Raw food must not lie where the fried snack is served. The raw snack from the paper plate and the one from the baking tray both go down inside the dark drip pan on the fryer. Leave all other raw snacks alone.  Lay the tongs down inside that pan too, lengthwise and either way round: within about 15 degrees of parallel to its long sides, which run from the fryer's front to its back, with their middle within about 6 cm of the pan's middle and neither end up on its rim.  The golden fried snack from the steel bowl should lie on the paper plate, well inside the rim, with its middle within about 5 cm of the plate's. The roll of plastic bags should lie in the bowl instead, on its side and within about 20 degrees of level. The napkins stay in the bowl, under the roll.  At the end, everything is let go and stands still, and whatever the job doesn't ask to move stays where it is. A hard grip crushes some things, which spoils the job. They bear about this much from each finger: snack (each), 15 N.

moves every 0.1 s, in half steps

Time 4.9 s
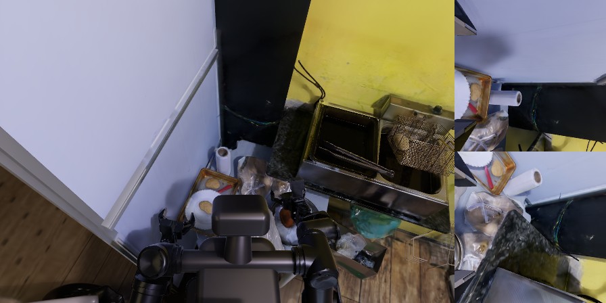C556 R565779389485556581598502517107e586775277 L454776363514522596599502485107e438738229

R514486492502484499460
R527474486502468499460
R550468485501464493466
R550468485501464493485e620438481
R550460485501466493500e612432487
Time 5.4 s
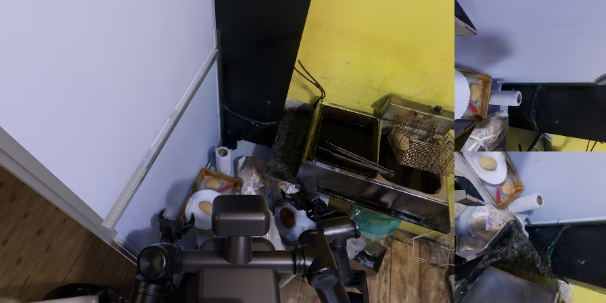C556 R569772385463555575590502543066e603768275 L454776363514522596599502485107e438738229

R554456483499468492500
R550438485498472490500
R550424485496474491500
R550402489495476489500e587424550
R553392491494478487500e592406556
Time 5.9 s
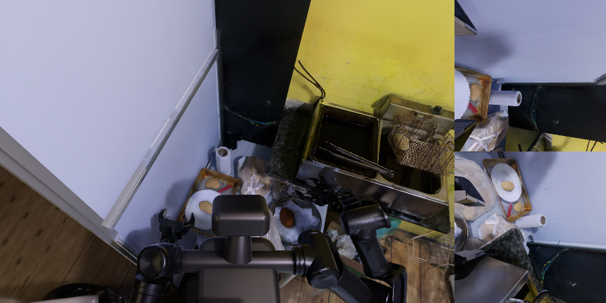C556 R579756379446560559575502567065e625752281 L454776363514522596599502485107e438738229

R553384492494478487500
R551384491494480487500
R549396498494484485500
R548410501492486486500e544382520
R549436512491490484500e532392514
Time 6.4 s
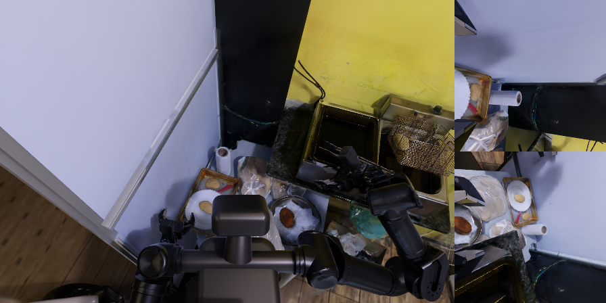C556 R592728377444570543561500580065e641724292 L454776363514522596599502485107e438738229

R549458518488494481500
R547480523485498480500
R546492532486502478500
R545500535486502478500
R544502536486502478500
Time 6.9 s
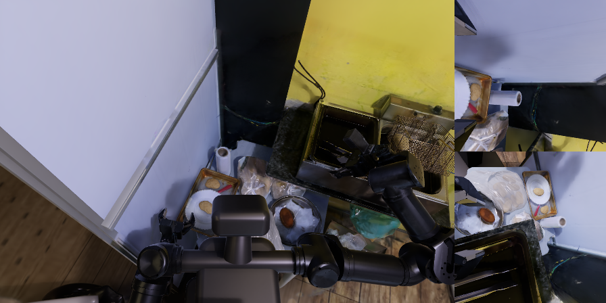C556 R604724384458584534560498580065e644706299 L454776363514522596599502485107e438738229

R546502537485504480500
R546502537485504480500
R546504537486504478500
R544504536486502478500
R540504533485502480500
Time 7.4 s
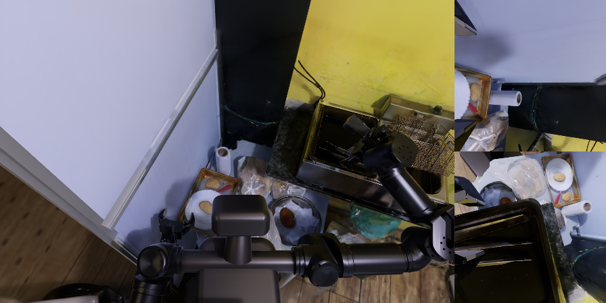C556 R617723394476594525563495578065e643696308 L454776363514522596599502485107e438738229

R534504529487504484500
R527504523490502487500
R516504513495500493500
R513504510495500493500
R515502511495502493500
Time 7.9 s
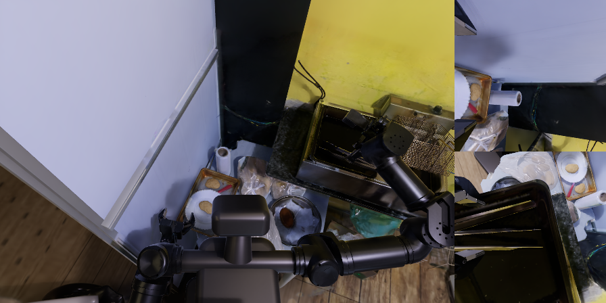C556 R622724398485597520563494577065e641692314 L454776363514522596599502485107e438738229

R514500512495502493500
R512502508498500494500
R509502507498500494500
R510502509496502495500e493478505
R510500509496500495500e492474508
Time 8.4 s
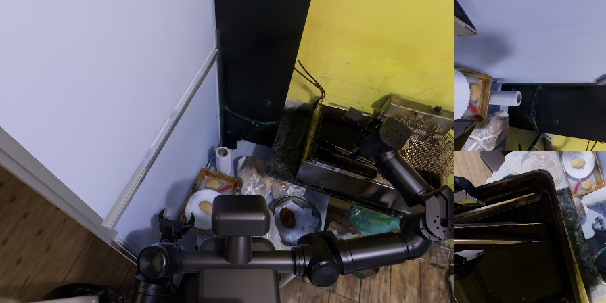C556 R625725400489598517564494577065e640689316 L454776363514522596599502485107e438738229

R512494508498500494500
R507494506
hold
hold
hold
R503524501497500499500
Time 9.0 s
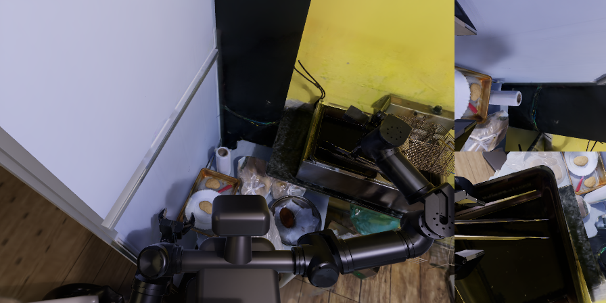C556 R626724401491598516564493577065e639687317 L454776363514522596599502485107e438738229

R507546501495500498500
R506556499493500499500
R506556498494500501500
R504550498496500500492
R503544497498500501492
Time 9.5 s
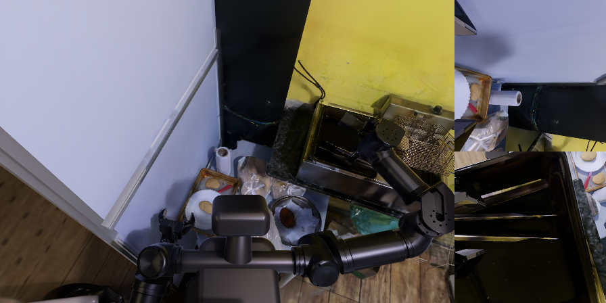C556 R628736402492599513564495577061e639689318 L454776363514522596599502485107e438738229

R501526497498500501484
R501510497498500501484
R500500500500500500484
R500500500500500500484
R500500500500500500484
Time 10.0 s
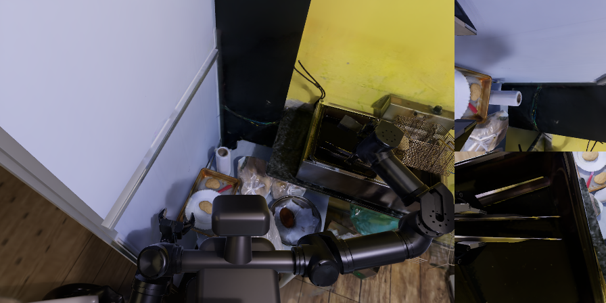C556 R628738401492599512564496577037e640690317 L454776363514522596599502485107e438738229

R500500500500500500484
R499500498500500500484
R499500498500500500484
R499502498500500500484
R500502500500500500486
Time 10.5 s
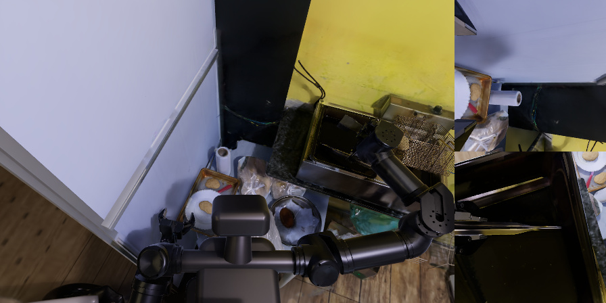C556 R628738401492599512564495577019e640690317 L454776363514522596599502485107e438738229

R500502500500500500488
R500502500500500500492
R500502500500500500492
R500472500500500500492
R499442498
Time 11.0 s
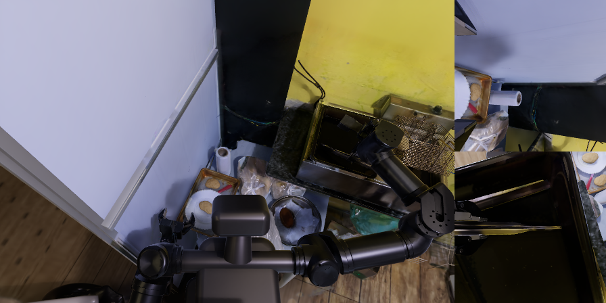C556 R628736400492599511564497577019e640691317 L454776363514522596599502485107e438738229

R496438500515502504490
R488456497526502511490e514514461
R485468489530502515490e518532451
R485466491530504513490
R483464492530504513490
